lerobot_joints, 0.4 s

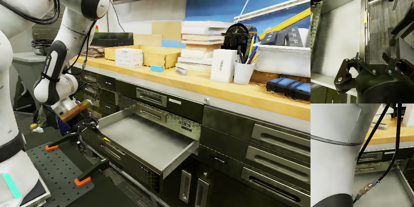R joints 12 52 34 -128 -86 114 30, 332 225 48, 31 -54 -78, -94 -5 -34, 88. Camera 6 -491 535, 67 64 -38, 69 -72 1
{"j1.pos": 11.9, "j2.pos": 51.6, "j3.pos": 33.8, "j4.pos": -128.3, "j5.pos": -85.6, "j6.pos": 113.9, "j7.pos": 29.6, "grip.pos": 100}

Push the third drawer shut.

{"j1.pos": 11.9, "j2.pos": 47.8, "j3.pos": 33.8, "j4.pos": -126.9, "j5.pos": -86.9, "j6.pos": 110.2, "j7.pos": 31.0, "grip.pos": 100}
